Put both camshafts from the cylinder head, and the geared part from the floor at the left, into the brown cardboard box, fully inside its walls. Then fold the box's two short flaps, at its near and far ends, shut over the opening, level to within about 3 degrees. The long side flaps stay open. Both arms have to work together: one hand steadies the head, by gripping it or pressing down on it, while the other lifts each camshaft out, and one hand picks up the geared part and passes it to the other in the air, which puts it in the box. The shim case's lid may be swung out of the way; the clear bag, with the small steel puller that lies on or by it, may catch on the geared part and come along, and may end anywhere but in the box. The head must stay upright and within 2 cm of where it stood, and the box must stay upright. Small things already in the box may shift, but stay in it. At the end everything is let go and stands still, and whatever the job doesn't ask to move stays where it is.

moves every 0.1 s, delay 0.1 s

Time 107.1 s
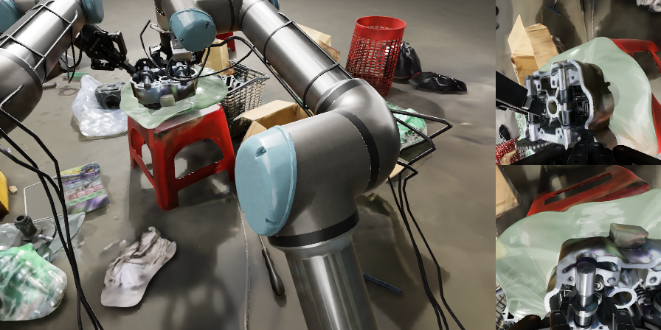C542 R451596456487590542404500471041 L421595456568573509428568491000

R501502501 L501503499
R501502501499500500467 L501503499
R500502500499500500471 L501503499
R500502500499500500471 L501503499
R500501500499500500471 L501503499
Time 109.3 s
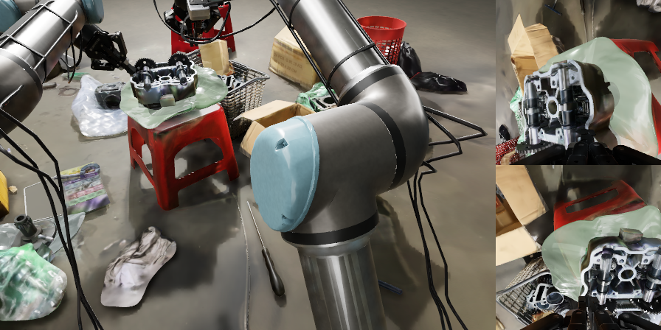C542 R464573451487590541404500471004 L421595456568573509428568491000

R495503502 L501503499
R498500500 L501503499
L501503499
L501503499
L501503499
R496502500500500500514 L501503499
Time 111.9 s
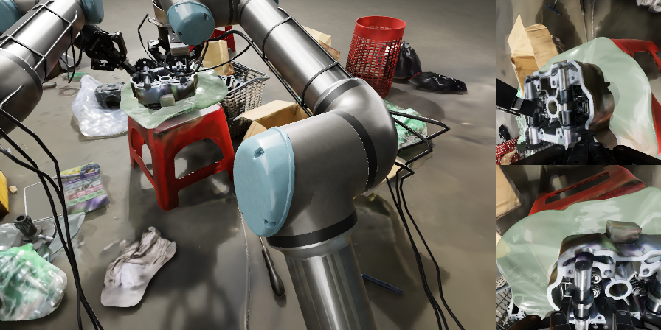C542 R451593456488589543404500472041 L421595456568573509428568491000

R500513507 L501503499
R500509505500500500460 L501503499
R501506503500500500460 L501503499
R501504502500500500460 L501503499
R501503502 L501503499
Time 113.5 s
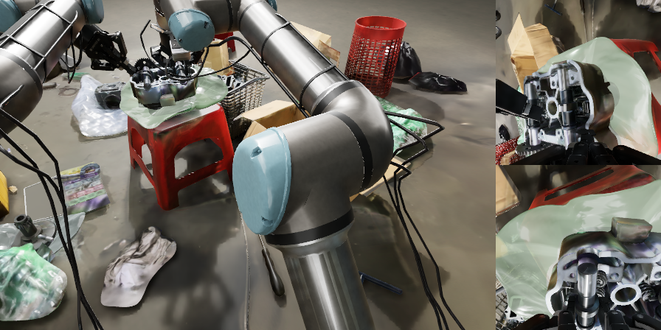C542 R451596458488590543404501473028 L421595456568573509428568491000

R501457499 L501503499
R510452494 L501503499
R518449490 L501503499
R533446483 L501503499
R545444477 L501503499
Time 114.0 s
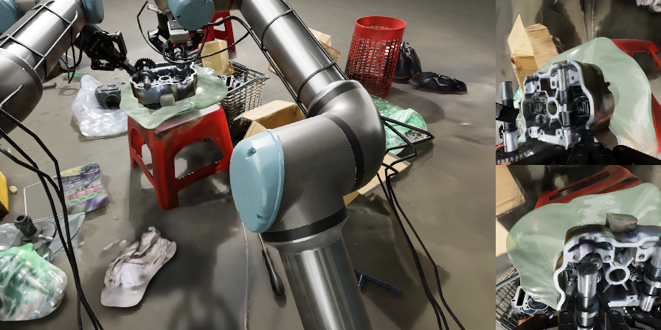C542 R452585457488590542404500473028 L421595456568573509428568491000

R546446475 L501503499
R544454476 L501503499
R532467482 L501503499
R521478488 L501503499
R512486493 L501503499
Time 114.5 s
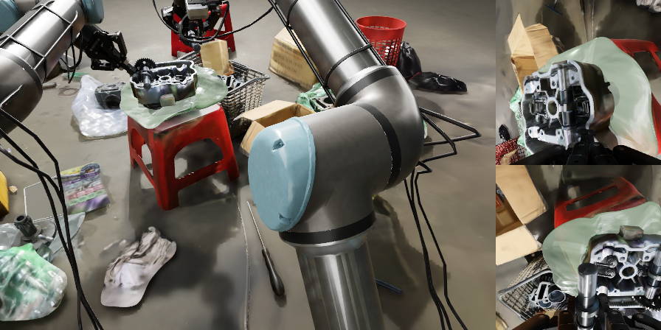C542 R464571451488590542404500473028 L421595456568573509428568491000

R507492496 L501503499
R504494498 L501503499
R503496499 L501503499
R502496499 L501503499
R501497499 L501503499
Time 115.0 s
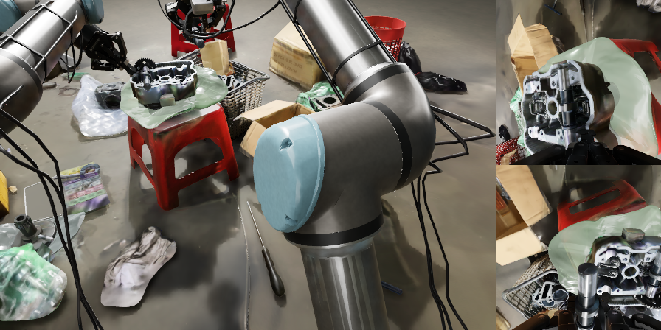C542 R467569450488590543404500473028 L421595456568573509428568491000

L501503499
L501503499
L501503499
L501503499
R503502502 L501503499
R515507506500498499490 L501503499
R533514512500496497490 L501503499
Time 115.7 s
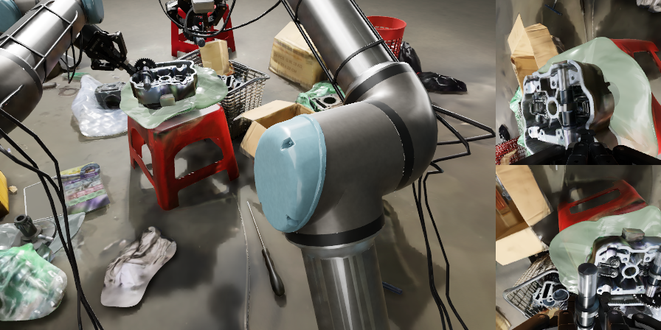C542 R467568450488590543404500473028 L421595456568573509428568491000

R556522517500493494490 L501503499
R578531519500490491490 L501503499
R598541518500488489490 L501503499
R614549513500486488490 L501503499
R592541507500489491490 L501503499
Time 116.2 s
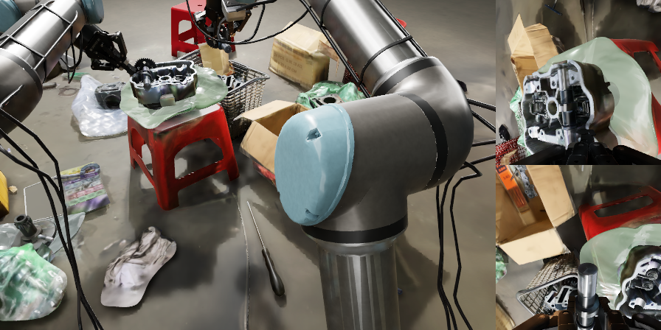C542 R485575455491590542406507465028 L421595456568573509428568491000

R599546500499488490490 L501503499
R603551491499487490490 L501503499
R611558483498486489490 L501503499
R588548484499489491490 L501503499
R587550477499489491490 L501503499
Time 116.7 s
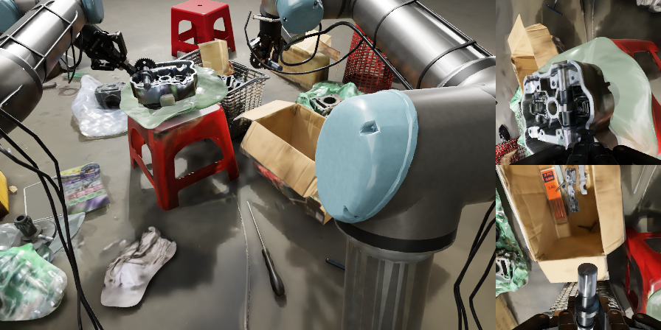C542 R516590455495591540413516453028 L421595456568573509428568491000

R582549472499489492490 L501503499
R578549468498489492490 L501503499
R569545468498490493490 L501503499
R553536473499492495490 L501503499
R535525481499495497490 L501503499
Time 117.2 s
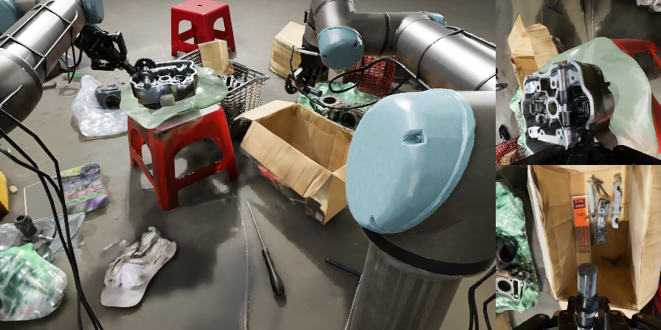C542 R540604448499592539421523443028 L421595456568573509428568491000

R520515488500497498490 L501503499
R510508494 L501503499
R505504497 L501503499
R502502499 L501503499
R501502500 L501503499
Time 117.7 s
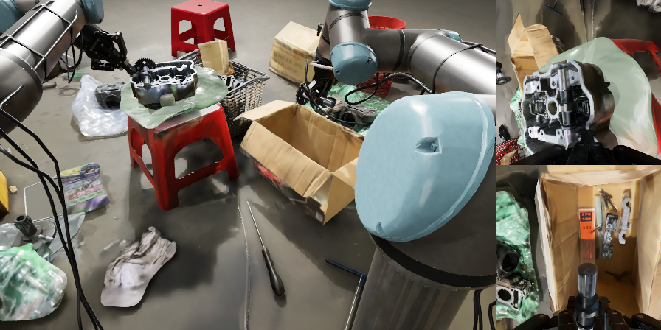C542 R547608444499592539423524441028 L421595456568573509428568491000

L501503499
L501503499
L501503499
L501503499
L501503499
R499508504 L501503499
R497530515 L501503499
R495561529 L501503499
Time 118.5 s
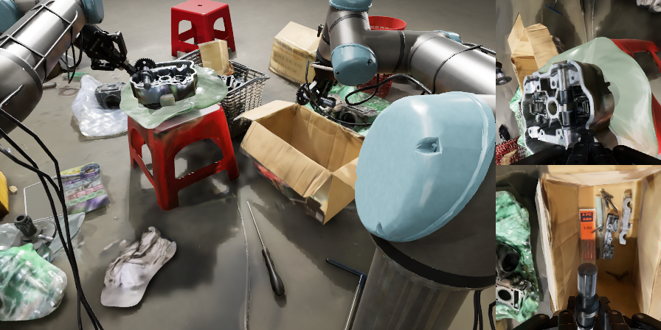C542 R547609444499592539423525441028 L421595456568573509428568491000

R491597541 L501503499
R487627547 L501503499
R488607537 L501503499
R487618533 L501503499
R486620525 L501503499
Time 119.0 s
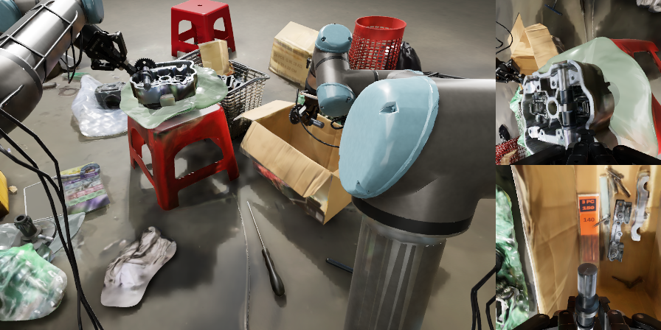C542 R545636456500592539423525441028 L421595456568573509428568491000

R486618519 L501503499
R488599513 L501503499
R491570507 L501503499
R494543503 L501503499
R496523501 L501503499
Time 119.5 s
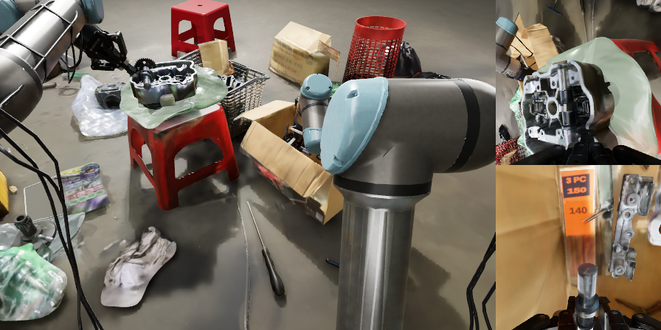C542 R542666461500592539423525441028 L421595456568573509428568491000

R497512500 L501503499
R498506500 L501503499
R498503499 L501503499
L501503499
L501503499
